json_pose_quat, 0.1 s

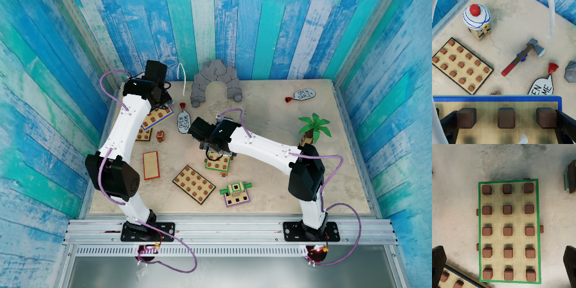R 298 30 152, 50 -3 -87, -20 -98 -8, 90. L 419 284 255, 52 30 -80, 59 -81 8, 77. Camera -152 25 943, 49 2 -87, 0 -100 -2
{"right": {"position": [0.298, 0.030, 0.152], "rotation": [0.014, -0.960, 0.110, -0.258], "gripper": 0.090}, "left": {"position": [0.419, 0.284, 0.255], "rotation": [0.062, -0.898, -0.304, -0.311], "gripper": 0.077}}

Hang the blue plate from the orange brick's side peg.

{"right": {"position": [0.286, 0.030, 0.127], "rotation": [-0.021, -0.962, 0.100, -0.254], "gripper": 0.091}, "left": {"rotation": [0.062, -0.898, -0.305, -0.312], "gripper": 0.036}}
